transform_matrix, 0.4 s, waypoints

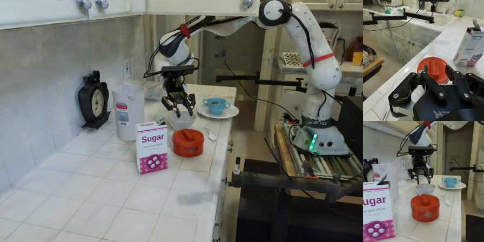R 542 219 127, -45 77 -45, 86 51 1, 48. Camera 393 1181 523, 15 -90 -40, -99 -17 1
matrix: -0.236 0.861 -0.452 0.542 0.383 0.509 0.771 0.219 0.893 0.009 -0.450 0.127; gripper: 0.048

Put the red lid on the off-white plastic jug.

matrix: -0.216 0.878 -0.428 0.545 0.399 0.479 0.782 0.225 0.891 -0.002 -0.453 0.113
